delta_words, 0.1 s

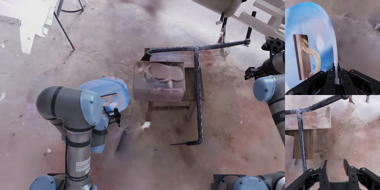R 466 828 453, -16 97 19, 99 16 2, 46. L -251 1295 440, -10 90 43, 19 44 -88, 8. Camera 1381, -1 91 41, 100 1 0

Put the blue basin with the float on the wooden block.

R right 0 tipaway 0 close 1 L up 23 near 2 tipaway 0 close 8
